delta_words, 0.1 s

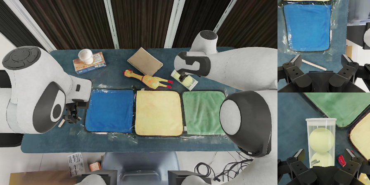R 278 793 460, 0 100 -1, -71 -1 -70, 85. L -238 562 187, -2 100 2, -3 1 -100, 85. Camera 877, -1 91 41, 100 1 0

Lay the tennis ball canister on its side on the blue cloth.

R down 39 away 6 tipaway 0
